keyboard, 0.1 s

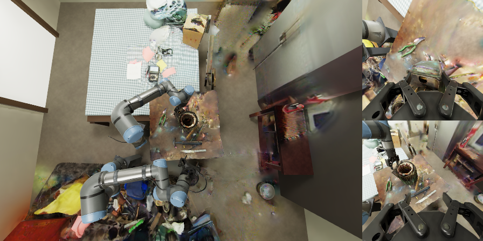R 76 967 -124, 30 78 54, 88 0 -48, 87. L -19 1230 294, -27 93 -25, 66 37 65, 84. Camera 1391, 0 99 15, 100 0 0

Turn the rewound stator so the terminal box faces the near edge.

L> a1 x1
